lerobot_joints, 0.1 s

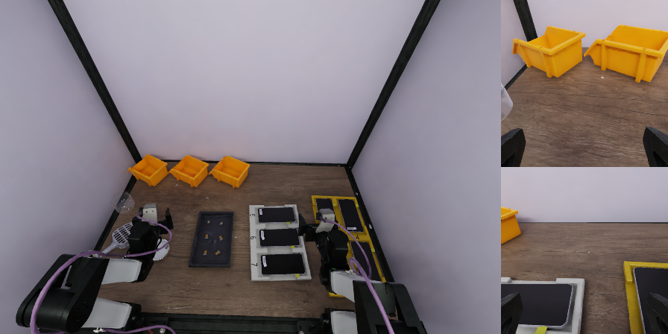R joints -1 76 11 54 -10 2, 349 -286 133, 97 14 -20, 13 -99 -6, 88. L joints -5 85 13 57 -15 -2, 361 323 116, 95 19 -23, 18 -98 -5, 83. Camera -83 -48 859, 69 0 -73, 2 -100 1
{"right_j1.pos": -1.5, "right_j2.pos": 75.8, "right_j3.pos": 10.7, "right_j4.pos": 53.9, "right_j5.pos": -9.7, "right_j6.pos": 2.0, "right_grip.pos": 100, "left_j1.pos": -5.4, "left_j2.pos": 84.5, "left_j3.pos": 13.5, "left_j4.pos": 56.8, "left_j5.pos": -15.4, "left_j6.pos": -1.7, "left_grip.pos": 94}

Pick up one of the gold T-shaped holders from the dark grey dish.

{"right_j1.pos": -6.2, "right_j2.pos": 62.2, "right_j3.pos": 18.4, "right_j4.pos": 16.7, "right_j5.pos": -13.2, "right_j6.pos": -2.3, "right_grip.pos": 100, "left_j1.pos": -13.7, "left_j2.pos": 71.5, "left_j3.pos": 14.1, "left_j4.pos": 35.0, "left_j5.pos": -20.6, "left_j6.pos": -5.5, "left_grip.pos": 87}
